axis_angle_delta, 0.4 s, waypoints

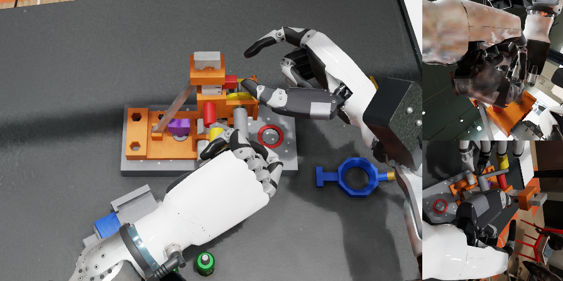R 413 -49 193, 23 96 -16, 97 -23 3, 29, tips 11 83 183, 0 127 183, -11 82 116, -28 85 117, -46 87 119. L 348 -41 141, 84 -42 -36, 22 86 -47, 6, tips 6 -91 180, -4 -115 176, -16 -83 118, -33 -83 117, -51 -87 118. Camera 94 36 769, 39 -5 -92, -14 -99 0

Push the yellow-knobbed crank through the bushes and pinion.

right gripper: 3.6; thumb: 0.0 0.0 0.0; index: 0.0 -0.1 0.0
left position: -0.4 0.3 0.0; rotation: 0.37 0.05 0.93 0.9; gripper: 0.4; thumb: 0.0 0.0 0.0; index: 0.0 0.0 0.0
